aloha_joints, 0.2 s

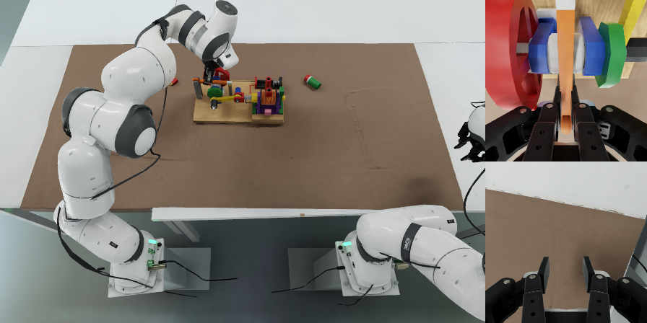R joints 6 -41 -49 -146 -33 113 60, 268 -707 143, 0 -1 -100, -99 -17 0, 42. L joints -37 25 2 -88 15 105 57, 599 165 119, 1 31 -95, -100 3 0, 12. Camera -179 1 1049, 42 2 -91, 0 -100 -2
[-0.650, 0.443, 0.035, -1.532, 0.270, 1.841, 0.991, 0.14, 0.096, -0.715, -0.855, -2.555, -0.577, 1.972, 1.052, 0.48]

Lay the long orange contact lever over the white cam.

[-0.650, 0.443, 0.035, -1.532, 0.270, 1.841, 0.991, 0.29, 0.096, -0.715, -0.855, -2.555, -0.577, 1.972, 1.052, 0.48]
